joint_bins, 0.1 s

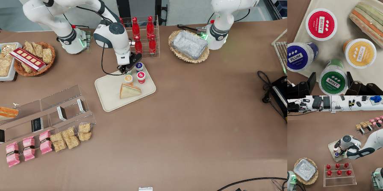R joints 25 14 32 -139 -13 151 19, 262 419 79, 0 2 -100, 75 -66 -1, 64. Camera 818 540 949, -38 -3 -92, 4 100 -4

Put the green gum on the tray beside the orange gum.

128 115 129 131 141 115 119 186
